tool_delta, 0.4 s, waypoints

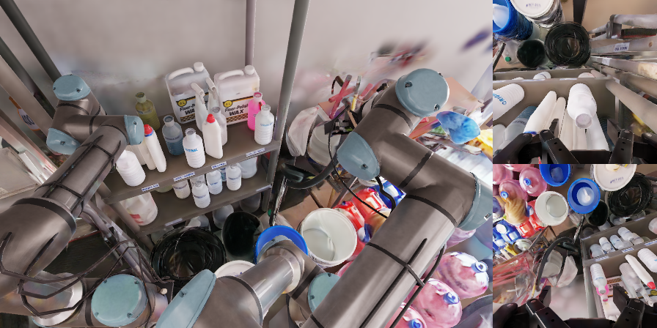R 280 553 487, -2 87 48, -100 0 -3, 88. L -457 771 613, -7 98 19, -94 0 -35, 73. Camera 1079, 2 82 57, 100 -2 0

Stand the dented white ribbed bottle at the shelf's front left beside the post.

L506499491500500500501
